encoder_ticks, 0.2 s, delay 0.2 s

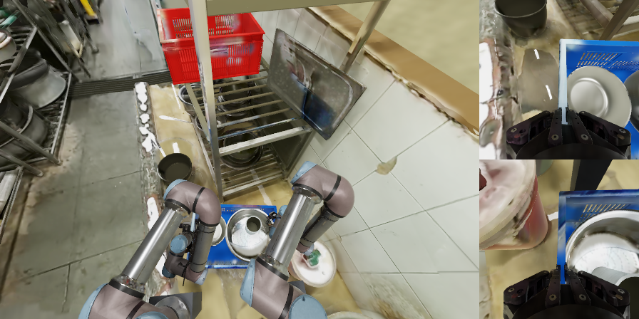R joints 54 -9 121 -192 -98 -30, 327 -335 154, -20 -2 -98, 7 100 -3, 10. L joints 65 8 124 -241 -84 -199, 371 229 157, 33 -3 -95, -8 -100 1, 10. Camera 133 -8 1432, 53 -8 -85, -8 -100 4
2661,1941,3426,-139,936,1704,10,2790,2140,3463,-695,1092,-212,10

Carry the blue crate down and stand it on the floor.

2661,1936,3430,-138,936,1704,37,2791,2127,3476,-692,1091,-210,37
